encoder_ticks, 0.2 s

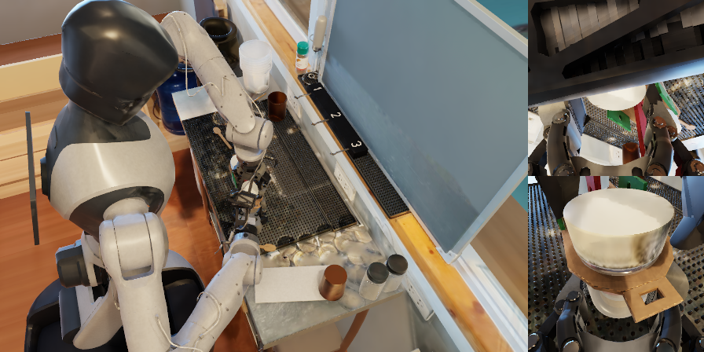R joints 88 34 -115 -123 -52 -24 0, 329 -58 43, 42 90 -12, 90 -43 0, 61. L joints -39 -90 21 -89 -9 -49 -62, 328 -60 110, 0 3 -100, -77 64 2, 60. Camera 106 -749 1082, 22 58 -78, 93 -36 0
3055,2430,737,652,1461,1778,2048,61,1602,1021,2289,1034,1942,1492,1347,60

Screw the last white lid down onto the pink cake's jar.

3055,2430,737,652,1461,1777,2048,21,1602,1022,2288,1032,1944,1494,1348,73
